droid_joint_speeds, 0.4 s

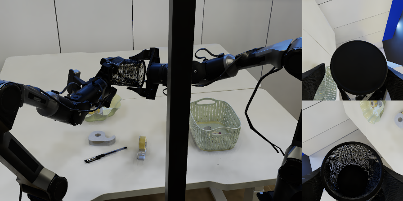R joints 54 90 -58 30 -14 88, 297 69 296, 67 71 -24, -47 14 -87, 80. L joints -33 64 -21 2 -42 -73, 288 124 297, 83 -56 5, -21 -22 95, 100. Camera -709 145 737, 88 -11 -47, -12 -99 0

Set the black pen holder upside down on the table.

[-0.01, 0.00, 0.00, -0.08, 0.01, 0.07, 0.31, 0.03, -0.01, -0.02, 0.07, 0.06, -0.05, 0.27]
